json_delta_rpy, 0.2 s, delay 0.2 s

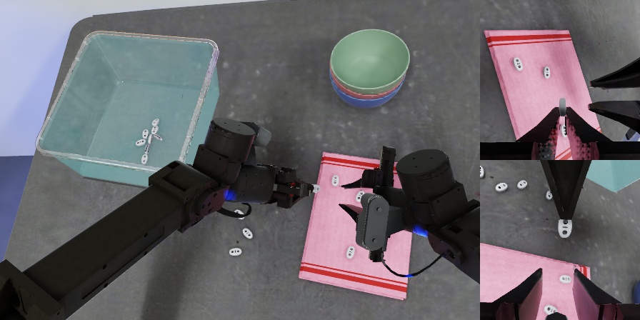R 317 -51 125, 45 65 -62, 86 -12 50, 25. L 325 16 138, 24 -72 -65, -42 -68 60, 5. Camera 2 -7 844, 47 17 -87, 7 -99 -15

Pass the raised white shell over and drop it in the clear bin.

{"right": {"position": {"x": 11.8, "y": -22.1, "z": -14.2}, "rotation": {"roll": -13.1, "pitch": 3.4, "yaw": 13.7}, "grip": 0.30}, "left": {"position": {"x": 23.2, "y": 47.4, "z": 16.8}, "rotation": {"roll": 4.4, "pitch": -2.0, "yaw": 3.6}, "grip": 0.00}}
